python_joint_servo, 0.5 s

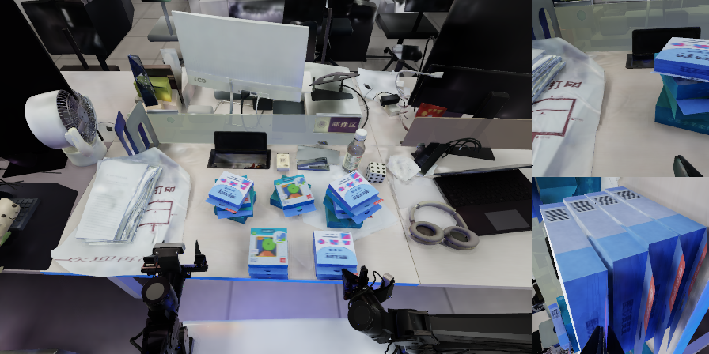R joints 80 44 9 -9 56 138, 177 -151 84, 88 22 -42, -44 4 -90, 2. L joints 4 1 1 -6 0 5, 244 313 142, 99 5 -15, 4 -100 -7, 88. Camera -99 62 858, 63 1 -77, -1 -100 -2
right.servo_j([1.389, 0.772, 0.149, -0.164, 0.978, 2.409])
right.gripper.move(0.002)
left.servo_j([0.064, 0.024, 0.010, -0.100, 0.003, 0.080])
left.gripper.move(0.088)

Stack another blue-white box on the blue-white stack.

right.servo_j([1.390, 0.779, 0.146, -0.171, 0.984, 2.416])
right.gripper.move(0.000)
